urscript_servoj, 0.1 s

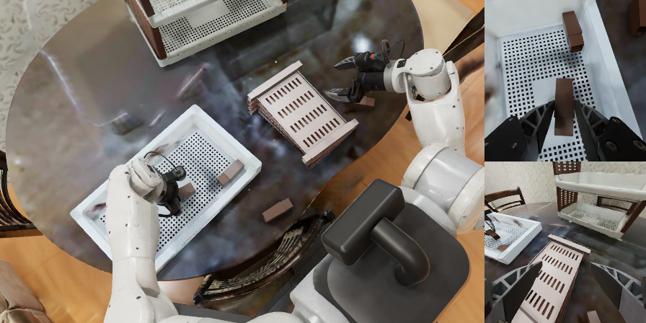R joints -108 -70 138 -114 -7 38 73, 356 -399 205, 75 31 -59, 38 -93 -1, 79. L joints 33 -58 -17 -69 1 18 -69, 456 93 56, -6 -33 -94, -98 19 0, 30. Camera 72 218 1209, 27 -26 -93, -70 -72 0
servoj([-1.8824, -1.2137, 2.4024, -1.9962, -0.1257, 0.6715, 1.2713]) # right
rq_move(0) # right
servoj([0.5809, -1.0190, -0.2921, -1.1981, 0.0244, 0.3177, -1.1956]) # left
rq_move(159) # left

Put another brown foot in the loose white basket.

servoj([0.5861, -1.1357, -0.2931, -1.1661, 0.0061, 0.4566, -1.1333]) # left
rq_move(255) # left
